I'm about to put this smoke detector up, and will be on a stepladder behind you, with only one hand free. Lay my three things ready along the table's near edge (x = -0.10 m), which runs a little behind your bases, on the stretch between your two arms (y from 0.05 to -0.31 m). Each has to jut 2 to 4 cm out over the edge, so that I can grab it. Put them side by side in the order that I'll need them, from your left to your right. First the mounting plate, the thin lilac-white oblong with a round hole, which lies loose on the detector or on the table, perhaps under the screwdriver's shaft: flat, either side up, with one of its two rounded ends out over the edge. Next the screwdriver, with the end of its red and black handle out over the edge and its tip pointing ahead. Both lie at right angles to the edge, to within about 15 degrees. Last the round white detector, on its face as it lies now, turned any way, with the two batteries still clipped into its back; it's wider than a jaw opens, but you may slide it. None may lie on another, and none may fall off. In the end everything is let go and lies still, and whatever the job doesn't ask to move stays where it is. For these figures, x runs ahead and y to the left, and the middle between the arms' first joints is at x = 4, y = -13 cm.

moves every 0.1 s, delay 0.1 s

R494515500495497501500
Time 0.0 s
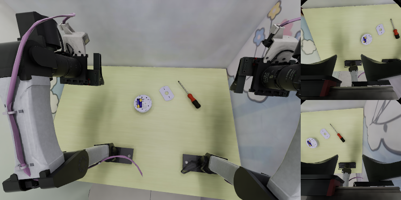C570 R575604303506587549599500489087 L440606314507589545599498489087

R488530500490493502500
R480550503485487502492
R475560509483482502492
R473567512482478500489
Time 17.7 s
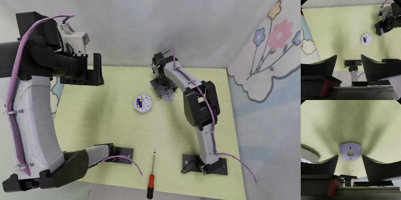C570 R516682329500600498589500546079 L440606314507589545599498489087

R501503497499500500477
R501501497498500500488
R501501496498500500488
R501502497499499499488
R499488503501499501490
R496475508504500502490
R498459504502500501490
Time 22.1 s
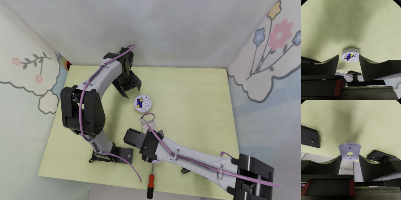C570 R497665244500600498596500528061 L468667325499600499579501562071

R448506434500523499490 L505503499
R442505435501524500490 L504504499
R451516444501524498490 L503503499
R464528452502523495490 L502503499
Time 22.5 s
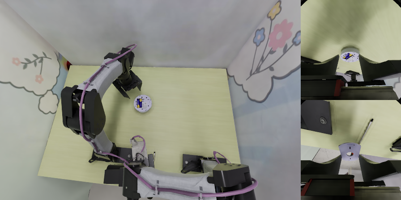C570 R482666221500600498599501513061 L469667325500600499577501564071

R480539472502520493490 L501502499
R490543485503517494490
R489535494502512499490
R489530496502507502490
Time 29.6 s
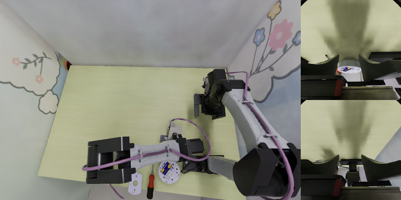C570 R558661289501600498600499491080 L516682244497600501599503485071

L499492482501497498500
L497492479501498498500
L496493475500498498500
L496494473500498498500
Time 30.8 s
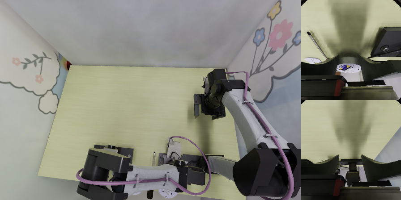C570 R558661289501600498600499491080 L514682225498600503599503487071

L500495495499497499500
L501495497499498498500
L501495497
L500495498
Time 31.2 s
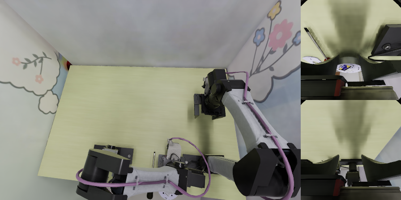C570 R558661289501600498600499491080 L514682224498600503599503488071

L500495498
L500495498
L500495498
L501496498
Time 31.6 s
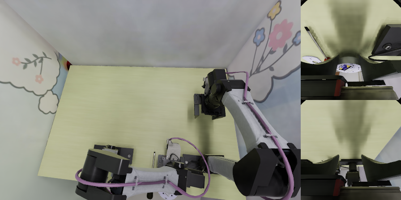C570 R558661289501600498600499491080 L514681224498600503599502489071

L501497499
hold
hold
hold
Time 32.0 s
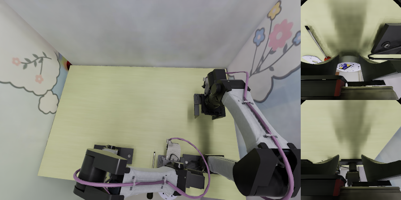C570 R558661289501600498600499491080 L514680223499600503599501489071

hold
L505494509499498499500
L509488519499497498500
L515473519499498495500
L519460516500501493500
L511451511500504496500
L499450511501504501500
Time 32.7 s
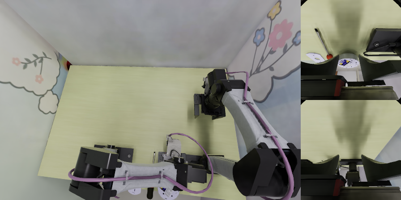C570 R558661289501600498600499491080 L515673227501600501600499492071

L499467509501503502500
L506483506
L508494505
L506496506
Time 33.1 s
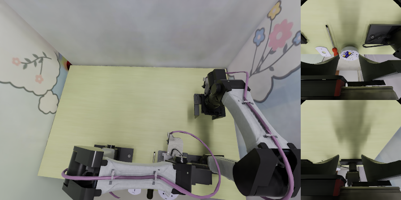C570 R558661289501600498600499491080 L514663228499600502599501490071

L506496506
L506496505
L505498504
L503500503
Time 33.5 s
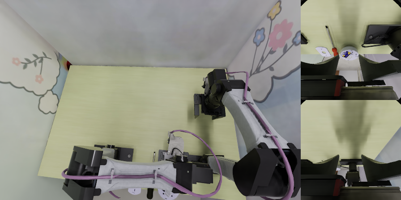C570 R558661289501600498600499491080 L515662229500600502599501490071

L501502502
L500502501
L500503501
L500502501
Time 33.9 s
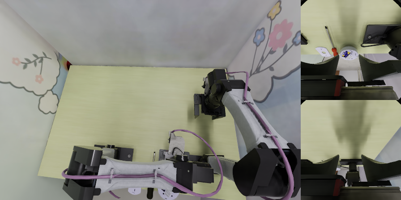C570 R558661289501600498600499491080 L515662230500600502599500489071

L500502501
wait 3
L494510498500500502500
L488520496500500504500
L485531493499500506500
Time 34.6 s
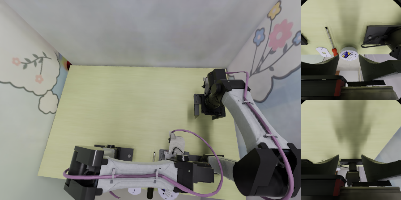C570 R558661289501600498600499491080 L515663230499600502599501489071

L484539491499500506500
L488538490498499505500
L490534490498499503500
L493527487497499501500
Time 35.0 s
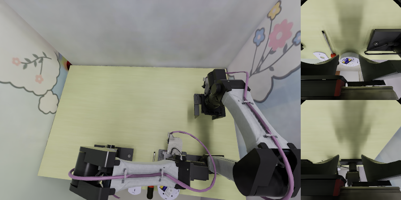C570 R558661289501600498600499491080 L514672229497600502599503489071

L493522484497500501500
L494515481497500501500
L494511480498500501500
L492508480498499501500
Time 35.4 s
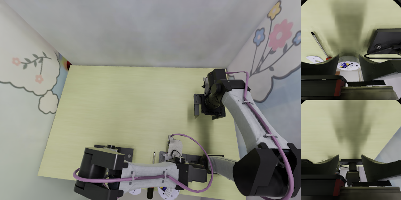C570 R558661289501600498600499491080 L516678226500600502599500488071

L491507482498497501500
L491506487498497502500
L491506491498497502500
L491506493498498502500
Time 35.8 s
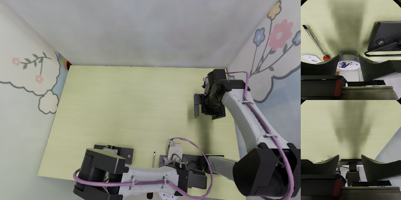C570 R558661289501600498600499491080 L516679223501600501599499488071

L491506493498499502500
L490506493498499503500
L490506493498499503500
L492504494
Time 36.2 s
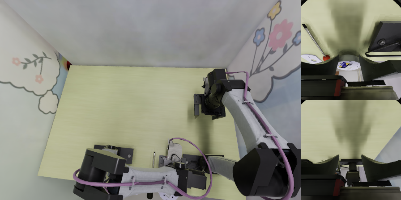C570 R558661289501600498600499491080 L515679222500600501599500489071

L495503496
L498501498
L498501498
hold
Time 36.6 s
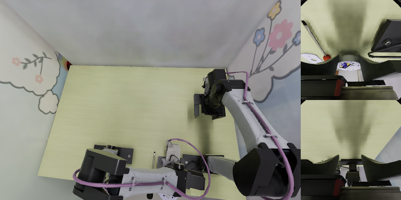C570 R558661289501600498600499491080 L514680221499600500600501490071

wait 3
L504495510500499499500
L508489519500498497500
L514474520500499495500
L519459519500501492500
L513446513500503493500
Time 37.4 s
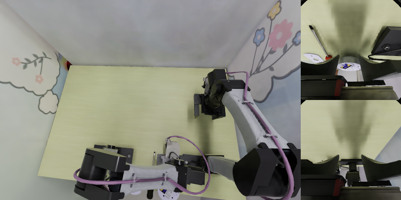C570 R558661289501600498600499491080 L513680224496600500600504493071

L506439512500503496500
L504455510500503496500
L511473507500502493500
L511484506500501493500
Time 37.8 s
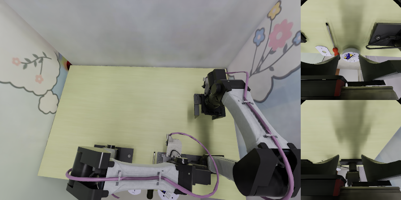C570 R558661289501600498600499491080 L512666227494600500599506490071

L510485506500501494500
L509485506500500494500
L510485506500500494500
L508487504500500495500
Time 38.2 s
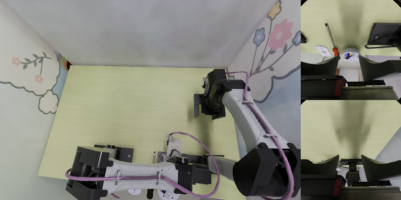C570 R558661289501600498600499491080 L513665227496600499599504490071

L505491503500500497500
L502496502
hold
hold
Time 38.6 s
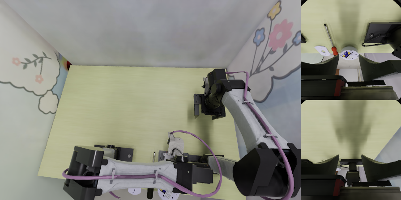C570 R558661289501600498600499491080 L515662228499600499599501490071

hold
hold
hold
hold
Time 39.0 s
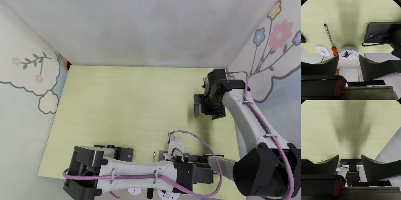C570 R558661289501600498600499491080 L515662228499600499599501490071

hold
hold
hold
hold
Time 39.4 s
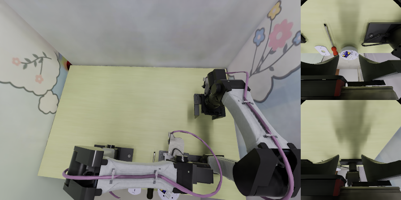C570 R558661289501600498600499491080 L515662228499600499599501490071

hold
hold
hold
hold
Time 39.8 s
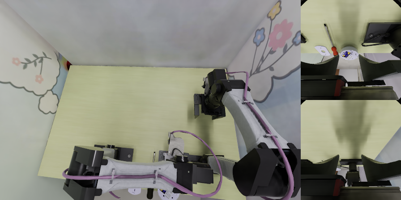C570 R558661289500600498600499491080 L515662228499600499599501490071

done
